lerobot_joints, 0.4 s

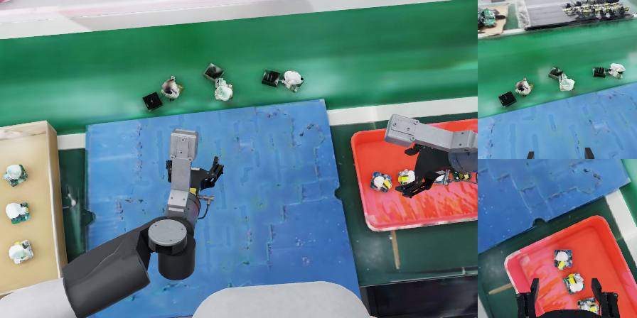R joints 87 88 -104 -112 35 37 50, 344 -304 125, 14 31 -94, 90 -43 -1, 70. L joints -30 48 71 -123 -77 18 61, 414 98 95, 74 -16 -65, -21 -98 0, 69. Camera 93 47 1085, 31 -3 -95, -10 -99 0
{"right_j1.pos": 87.0, "right_j2.pos": 87.8, "right_j3.pos": -103.8, "right_j4.pos": -111.7, "right_j5.pos": 35.2, "right_j6.pos": 36.8, "right_j7.pos": 50.2, "right_grip.pos": 99, "left_j1.pos": -29.8, "left_j2.pos": 47.8, "left_j3.pos": 71.2, "left_j4.pos": -122.8, "left_j5.pos": -76.6, "left_j6.pos": 18.0, "left_j7.pos": 60.6, "left_grip.pos": 99}

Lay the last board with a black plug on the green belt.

{"right_j1.pos": 87.0, "right_j2.pos": 87.8, "right_j3.pos": -103.8, "right_j4.pos": -111.7, "right_j5.pos": 35.2, "right_j6.pos": 36.8, "right_j7.pos": 50.2, "right_grip.pos": 100, "left_j1.pos": -25.9, "left_j2.pos": 53.9, "left_j3.pos": 73.2, "left_j4.pos": -127.5, "left_j5.pos": -70.9, "left_j6.pos": 13.0, "left_j7.pos": 58.0, "left_grip.pos": 100}
